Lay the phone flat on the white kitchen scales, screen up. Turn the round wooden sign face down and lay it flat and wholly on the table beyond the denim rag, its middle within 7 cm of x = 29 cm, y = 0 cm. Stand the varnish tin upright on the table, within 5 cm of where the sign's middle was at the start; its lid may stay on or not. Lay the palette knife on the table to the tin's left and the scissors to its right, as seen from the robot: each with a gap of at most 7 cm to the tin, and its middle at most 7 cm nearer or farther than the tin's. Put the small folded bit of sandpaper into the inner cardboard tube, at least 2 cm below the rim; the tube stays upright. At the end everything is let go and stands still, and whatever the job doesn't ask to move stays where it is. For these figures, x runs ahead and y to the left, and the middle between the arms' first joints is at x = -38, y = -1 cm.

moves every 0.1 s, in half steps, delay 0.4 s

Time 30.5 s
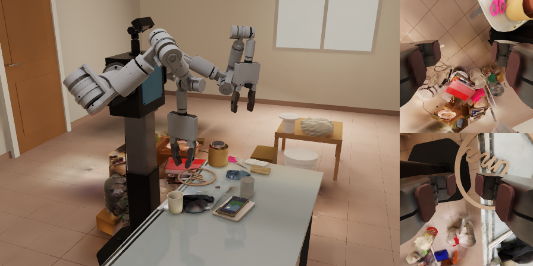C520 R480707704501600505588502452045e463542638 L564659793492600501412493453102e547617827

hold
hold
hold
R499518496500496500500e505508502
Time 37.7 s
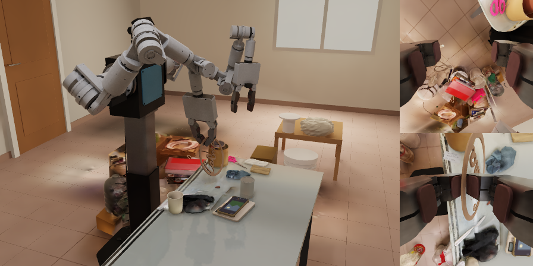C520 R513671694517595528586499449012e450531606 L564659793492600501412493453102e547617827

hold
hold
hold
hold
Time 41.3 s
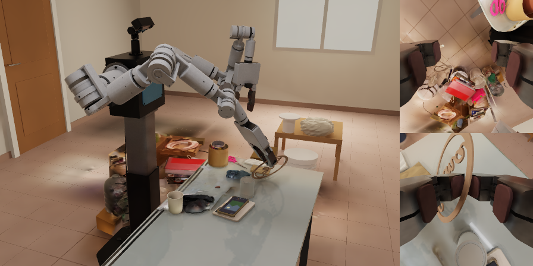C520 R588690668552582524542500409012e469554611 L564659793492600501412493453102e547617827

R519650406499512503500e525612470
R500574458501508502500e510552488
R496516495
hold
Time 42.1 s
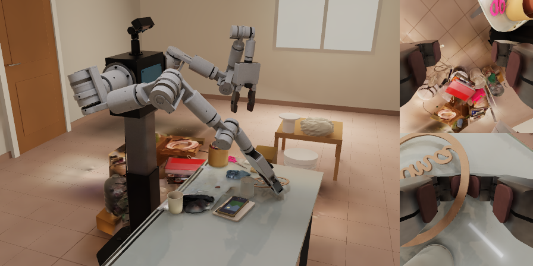C520 R595717650554582519534500406012e475575604 L564659793492600501412493453102e547617827

R500494500500500500511 L500500500500500500490e503480539
R500492500 L500500500500500500492e504472552
R502486499 L502500506502498499507
R500478500
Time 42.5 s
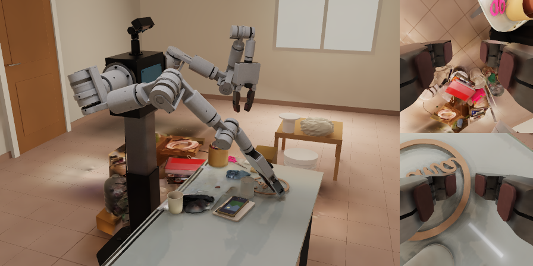C520 R595717650554582519534500406043e475575604 L564659793492600501412493453060e547617828

R499484498 Le500474542
R499486498 Le501468551
R500482500 L499500504
R502482499
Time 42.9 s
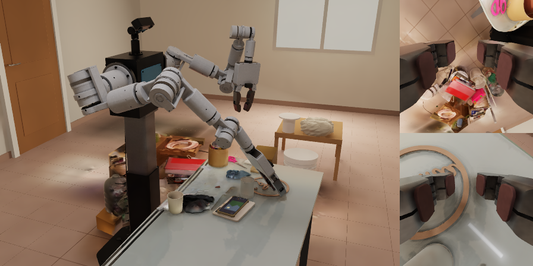C520 R595714650554582519534499406047e474573604 L564659794492600501412494452050e547614833

R502484499e498482513
R500484500e498482513 Le498480530
R499486498 Le500480530
R500488500
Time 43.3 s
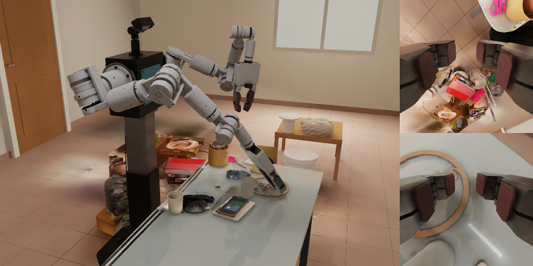C520 R595711650554582519534499406048e474570605 L564659793492600501412493452050e548612837

R500488500
R500490500 L499500498498500501505
R500492500
R500492500
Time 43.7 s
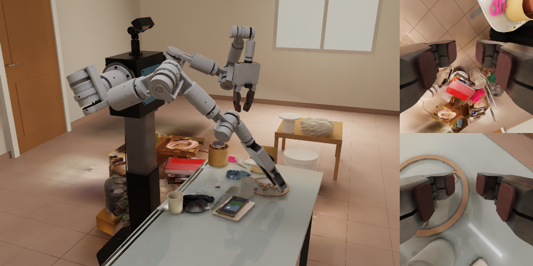C520 R595708650554582519534500406048e473567606 L564659793492600501412493452046e548609840

R499492498
R499492498
R500494500 Le500490511
R502494499 Le499490509
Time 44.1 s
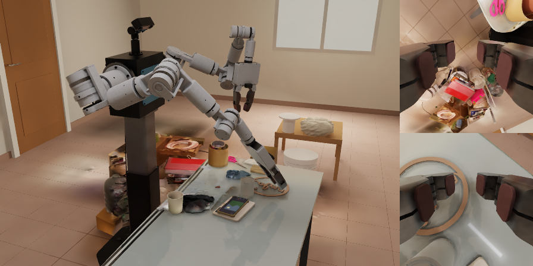C520 R595706650554582519534499406048e473566607 L564659793492600500412493452051e547609840

R500494500
R500494500
R500494500
R500496500
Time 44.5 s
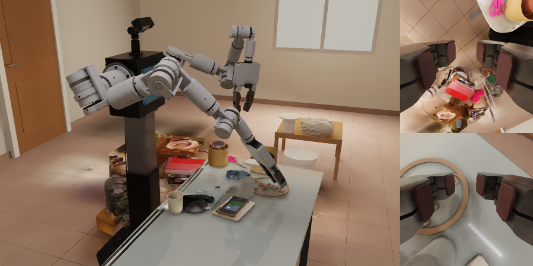C520 R595704650554582519534499406048e472565607 L564659793492600500412493452051e547608841

R500496500
R499494498
R500494500e500492511
R500494500e500492513
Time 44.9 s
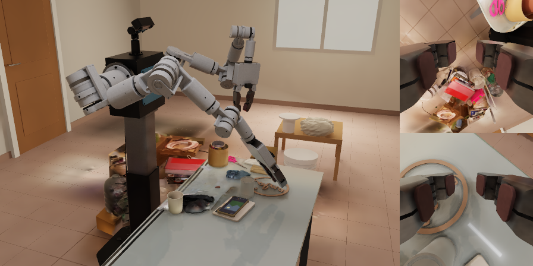C520 R595703650554582519534499406048e472564607 L564659793492600500412493452047e547608842

R500496500
R499496498
hold
hold
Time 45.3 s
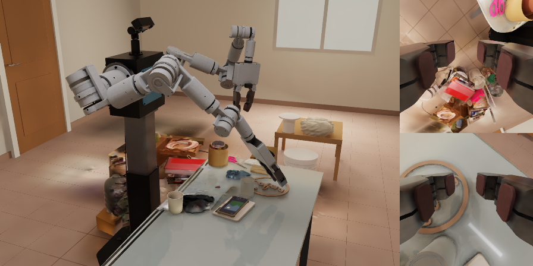C520 R595702650554582519534500406048e472563608 L564659793492600500412493452051e547608842

hold
hold
hold
hold
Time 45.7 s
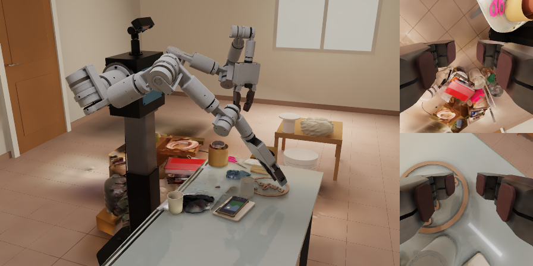C520 R595702650554582519534500406048e472562609 L564659793492600500412493452051e547608842

hold
hold
hold
hold
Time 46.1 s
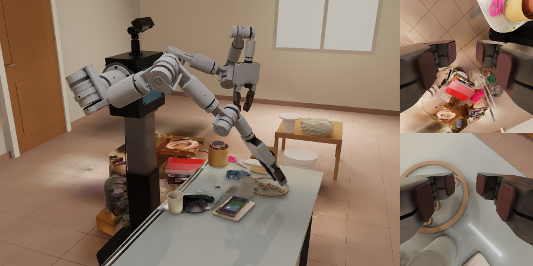C520 R595702650554582519534500406048e472562609 L564659793492600500412493452047e547608842

hold
hold
hold
hold
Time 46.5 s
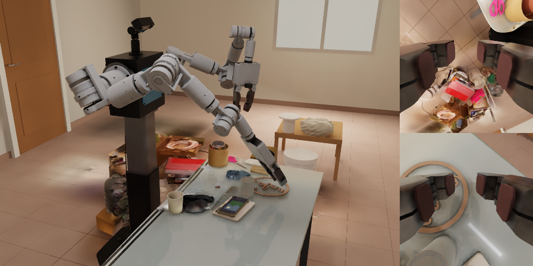C520 R595702650554582519534500406048e472562609 L564659793492600500412493452051e547608842

hold
hold
hold
hold
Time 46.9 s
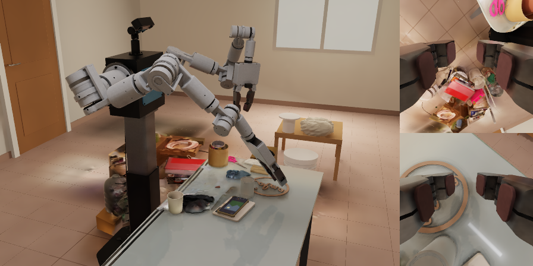C520 R595702650554582519534500406048e472562609 L564659793492600500412493452051e547608842

hold
hold
hold
hold
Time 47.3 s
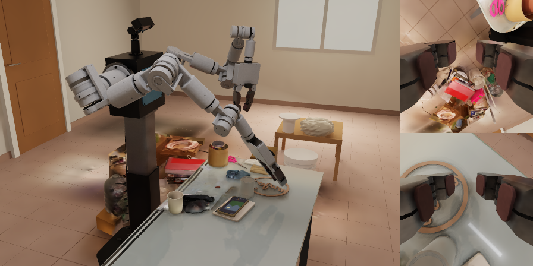C520 R595702650554582519534500406048e472562609 L564659793492600500412493452047e547608842

hold
hold
hold
hold
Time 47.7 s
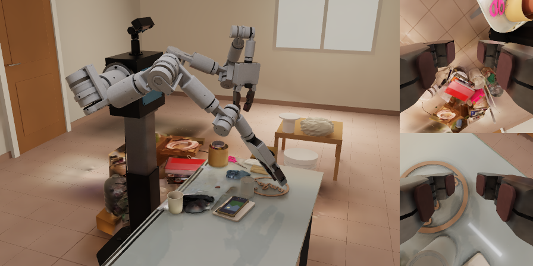C520 R595702650554582519534500406048e472562609 L564659793492600500412493452051e547608842

hold
hold
hold
hold
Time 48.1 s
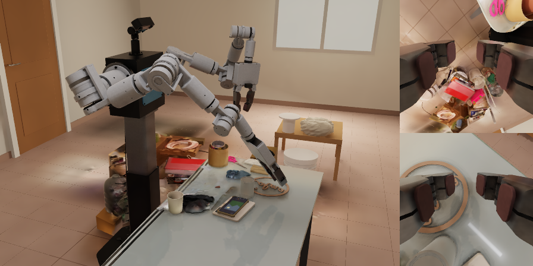C520 R595702650554582519534500406048e472562609 L564659793492600500412493452051e547608842

hold
hold
hold
hold
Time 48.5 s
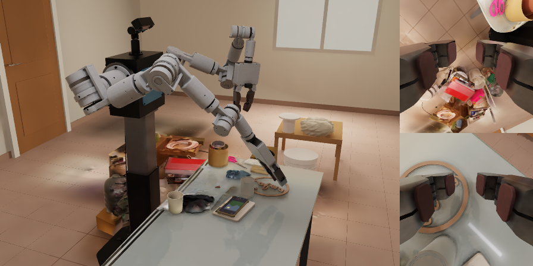C520 R595702650554582519534500406048e472562609 L564659793492600500412493452047e547608842

hold
hold
hold
hold
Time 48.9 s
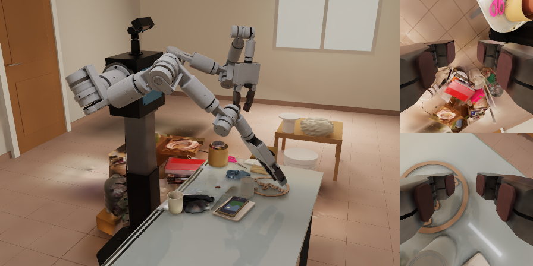C520 R595702650554582519534500406048e472562609 L564659793492600500412493452051e547608842

hold
hold
hold
hold
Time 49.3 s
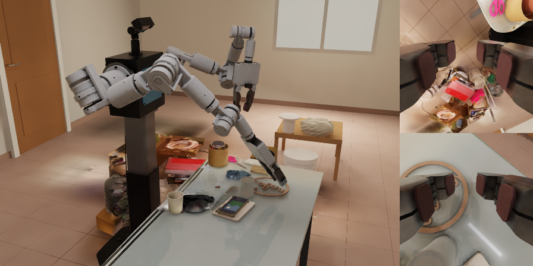C520 R595702650554582519534500406048e472562609 L564659793492600500412493452051e547608842

hold
hold
hold
hold
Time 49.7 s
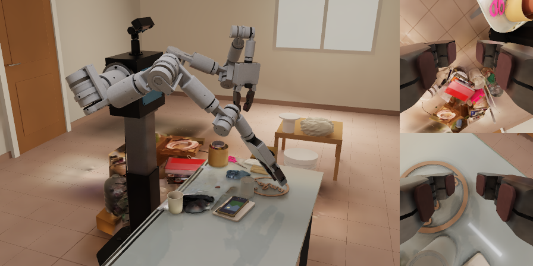C520 R595702650554582519534500406048e472562609 L564659793492600500412493452047e547608842

hold
hold
hold
hold
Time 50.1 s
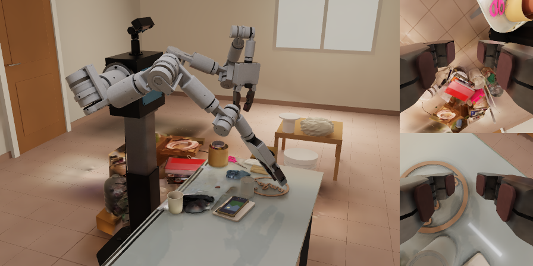C520 R595702650554582519534500406048e472562609 L564659793492600500412493452051e547608842

hold
hold
hold
hold
